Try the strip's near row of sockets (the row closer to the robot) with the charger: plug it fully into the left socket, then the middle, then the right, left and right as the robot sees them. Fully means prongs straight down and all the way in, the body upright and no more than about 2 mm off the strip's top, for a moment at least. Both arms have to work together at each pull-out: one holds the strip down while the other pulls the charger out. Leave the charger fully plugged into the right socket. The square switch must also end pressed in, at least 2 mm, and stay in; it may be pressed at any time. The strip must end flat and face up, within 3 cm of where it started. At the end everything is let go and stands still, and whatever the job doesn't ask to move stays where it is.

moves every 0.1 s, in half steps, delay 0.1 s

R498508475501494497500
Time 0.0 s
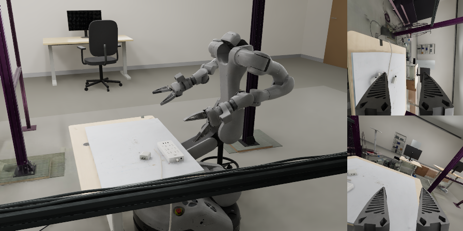C520 R472659756412537471459469586119e602607843 L516662631414538465464408487119e663621704

R497516449499488494500
R494526407498478490500
R491532379499470487500
R486528377500470491500
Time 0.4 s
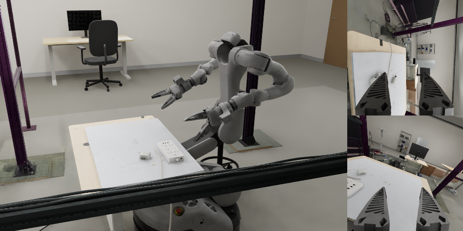C520 R472664744418543462448473581119e592615843 L516662631414538465464408487119e663621704

R481522386501472493500
R479518396500474496500
R478516403500476496500
R479518407499476494500
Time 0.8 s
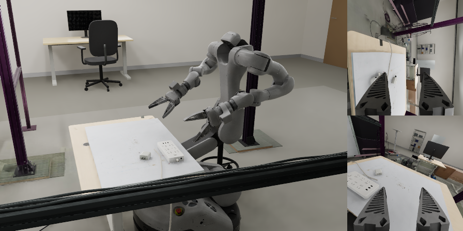C520 R472672721431549447431479570119e569630840 L516662631414538465464408487119e663621704

R473514407500478496500
R474516404500478496500
R471514402500476496500
R471516397499476492500
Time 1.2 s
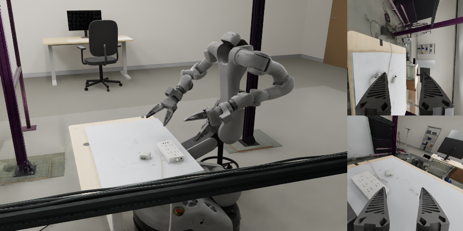C520 R471679702445554437419484557119e550639831 L516662631414538465464408487119e663621704

R471518393497476493500
R469520383496474491500
R468526376498472490500
R465526374498472490500
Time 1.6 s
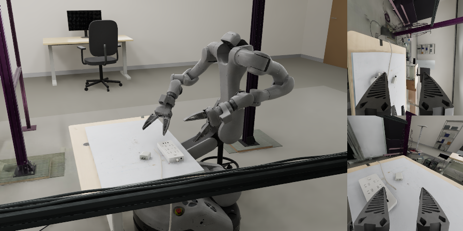C520 R470687680463558427409492540119e533646816 L516662631414538465464408487119e663621704

R465528374498472490500
R468514405497480493500
R472502436497486497500
R487500469497494499500
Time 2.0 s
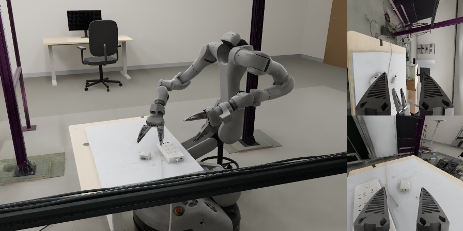C520 R466694661481560422403499524119e520648800 L516662631414538465464408487119e663621704

R493496488
R497498497
hold
R497498499
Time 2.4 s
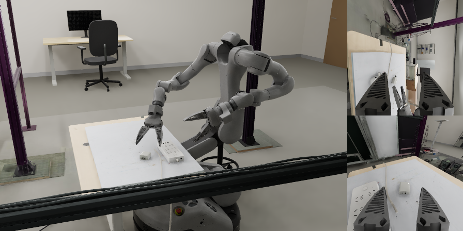C520 R464694658482559421402500522119e518648797 L516662631414538465464408487119e663621704

hold
hold
R497510493500500500460
R493522490500502500460
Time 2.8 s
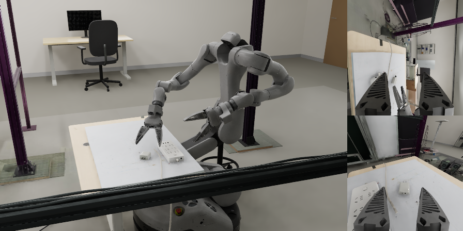C520 R464694658482559421403500522110e518648796 L516662631414538465464408487119e663621704

R494540481500504500475
R493552475500506500500
R499544478
R500530485
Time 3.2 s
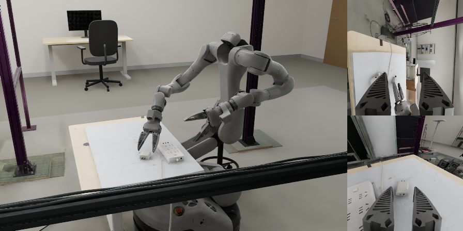C520 R462701654479559422403499525074e519650793 L516662631414538465464408487119e663621704

R501520493
R504514498
R504510500
R504510500
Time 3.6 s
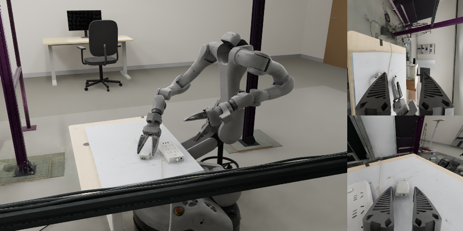C520 R461704653479559422403500526074e520651791 L516662631414538465464408487119e663621704

R505508502502500499486
R505506502502500499486
R505506502502500499494
R504504500
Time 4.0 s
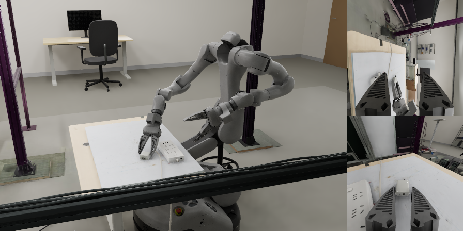C520 R461705653479559422403500526059e520651791 L516662631414538465464408487119e663621704

R504504500
R504504500
R503502501500500500460
R502502499500500500460
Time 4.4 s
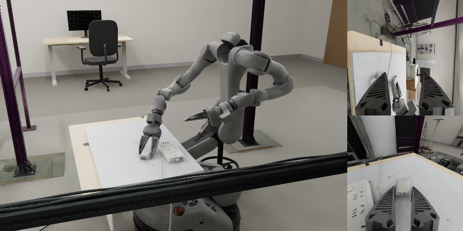C520 R462705653479559422403500526054e520651791 L516662631414538465464408487119e663621704

R500500500500500500460
R498500501500500500460
R498500501500500500460
hold
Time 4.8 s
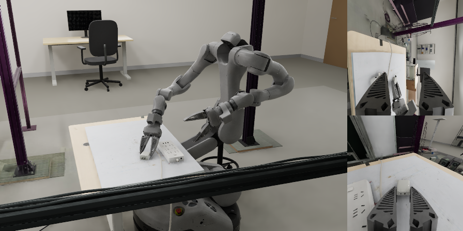C520 R462705653479559422403500526048e520651791 L516662631414538465464408487119e663621704

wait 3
R500492500 L500500500500500500460
R500482500501498502490 L500500500500500500460
R501466502513484514490 L500500500500500500460e523494462
R500452500522470525490 L500500500500500500460e530490448
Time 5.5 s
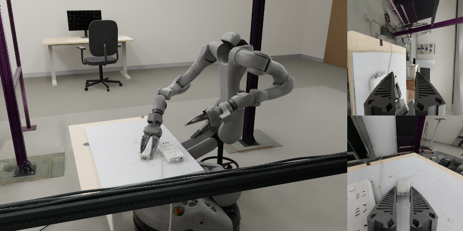C520 R463704653480561423403498523048e519650791 L516662631414538465464408487071e663621703

R499446498524466531490 L501502502500500500460
R496442500525466533490 L501500502500500500460
R502444499525466533490 L500502500500500500473e521492454
R502440499525466533490 L500502500500500500492e526490443
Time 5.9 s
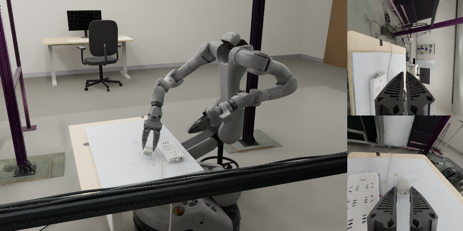C520 R466697654485571431403477497048e506640788 L516662631414538465464408487004e666620699

R507442497524466531490
R511442495524466531490
R518444492524464531490
R520446491522464532490 Le512494467
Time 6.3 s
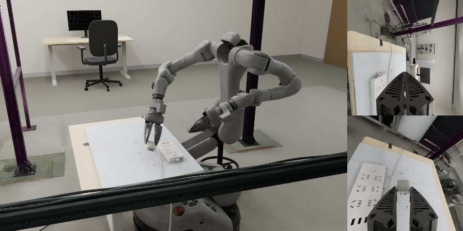C520 R469690655486580442413462468048e494627783 L516662631414538465464408487000e668619693

R522448490523464534490 Le511494469
R526454491525464533490
R532454488524464531490 L498508501499508498500
R534456488522464532490 L496516500500514496500
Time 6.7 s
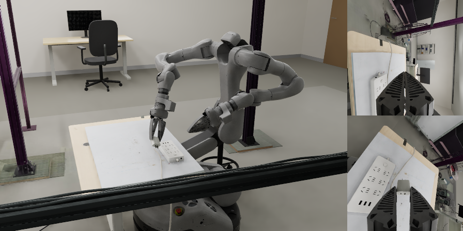C520 R475684656482587454434454440048e486611774 L517663630414538465464408487000e670618689

R537462490522464532490 L486528504499524494500
R540468491524464531490 L480536504499530494500
R542472491524464531490 L477540508499534492500
R543474488524462531490 L475538508497536493500
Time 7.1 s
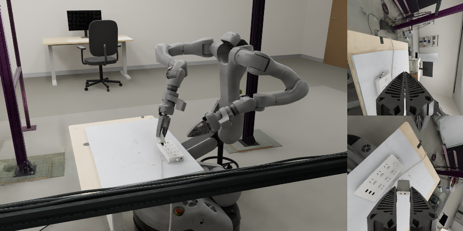C520 R482680656474590464460456419048e483595762 L515669630412542479458409492000e670619675

R544480490524462531490 L474538509497536493500
R544482492527462532490 L472538510499534492500
R547488493527462532490 L472536512499534492500
R548492490526462530490 L472534510497534493500
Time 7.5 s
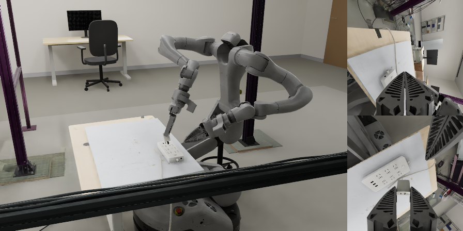C520 R490677656463589473491468406048e486581747 L511677632412547500453412502000e666621655

R547500493526462530490 L470534511497534493500
R545504494526462530490e563442418 L470534511497534493500
R540510496523466527490e563452429 L470532511496534491500
R530514494519470524490 L469530513497536493500
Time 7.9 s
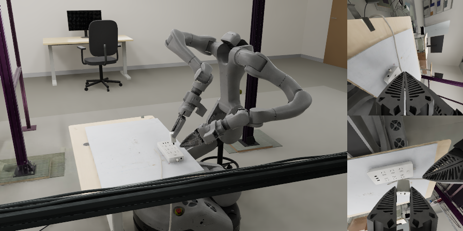C520 R498678655451585478519486403048e496571733 L506684635417551520450414513000e656621636

R518516497516478517490 L468528512497536493500
R510514498512484512490 L466526508495534493500
R504522500506492508490 L471516504496524495500
R503532501 L477506497495516498500
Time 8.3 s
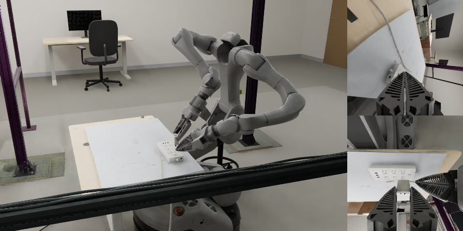C520 R500681655445581479533498406048e503569725 L501691639426555538450417525000e642618620

R504534500 L484516498497508499500
R506528498 L486528497
R506516498 L491522495
R504506498 L493504494
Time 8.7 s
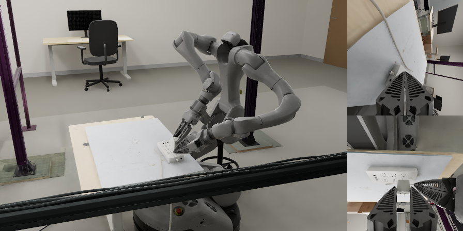C520 R501686655444580480534500406048e505572723 L499695640429556542451417527000e636618616

L498500494
L498502494
L498502494
L498502494
L498502496
L498502496
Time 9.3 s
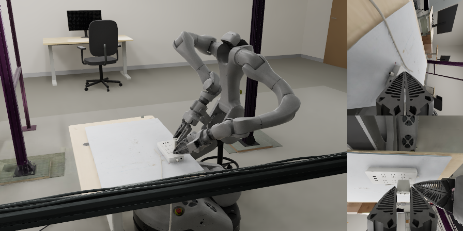C520 R501686655444580479534499406048e505573723 L498695639429556542451417528000e635619616

hold
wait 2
R499504503 L498504501
R498506505 L495508504
R500508504 L492514506
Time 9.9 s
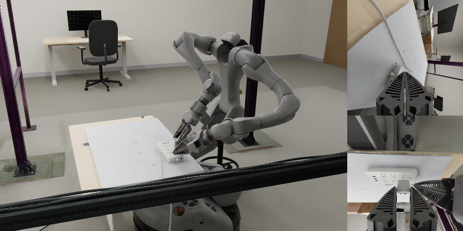C520 R501687655444580479534499406048e505573723 L498696640429557541451418528000e635619616

R501506502 L490518507
R500504500 L491514504
R499504498 L492506501
L496502500
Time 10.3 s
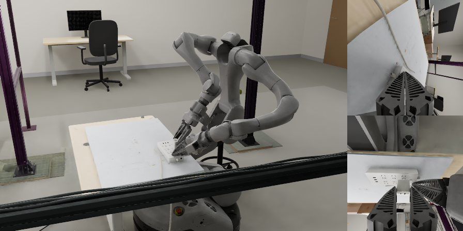C520 R501688655444580479534499406048e505573723 L497699641429557542451418528000e633620616

Re493508505
Re493508505
R497500503
hold
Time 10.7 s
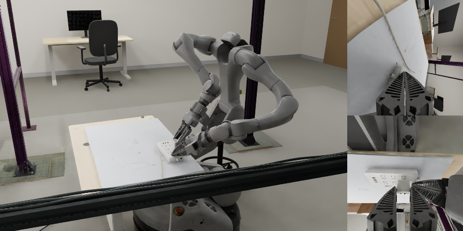C520 R501688655444580479534499406048e504575723 L497699641429557541451418528000e633621616

hold
hold
hold
hold
hold
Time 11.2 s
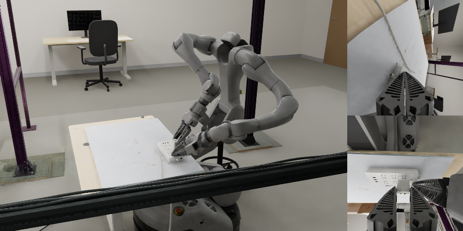C520 R500688655444580480534499406048e504575724 L497699641429556541451417528000e633621616

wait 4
R503500501
hold
hold
hold
R502504499
R500508500
R500506500
R498504501
